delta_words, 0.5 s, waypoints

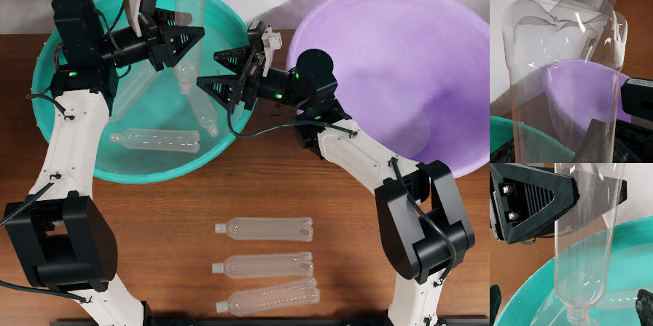R -66 616 428, -96 -5 29, 23 45 86, 93. L -102 564 480, 88 12 46, 47 -32 -82, 50. Camera 900, -2 93 37, 100 2 0

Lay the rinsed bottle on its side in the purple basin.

R left 31 away 15 tipnear 1 cw 1 L up 17 near 5 tipaway 2 close 42
